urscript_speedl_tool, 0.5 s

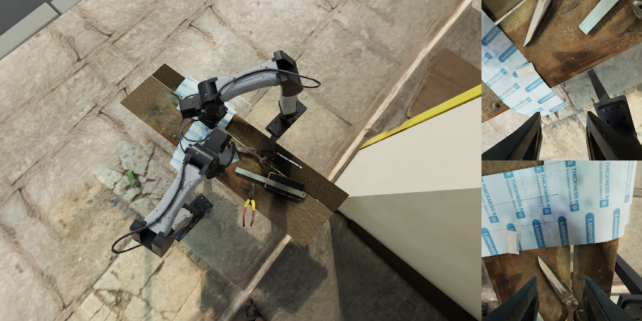R -94 908 334, -3 100 5, 64 -2 77, 40. L -88 862 148, 2 99 11, 38 10 -92, 42. Camera 1077, 1 98 18, 100 -1 0

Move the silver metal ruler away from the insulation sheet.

speedl(in_tool([-0.033, -0.069, 0.048, -0.01, -0.07, 0.05]), a=5) # right
rq_move(152) # right
speedl(in_tool([0.097, 0.049, 0.044, -0.10, -0.03, 0.46]), a=5) # left
rq_move(147) # left
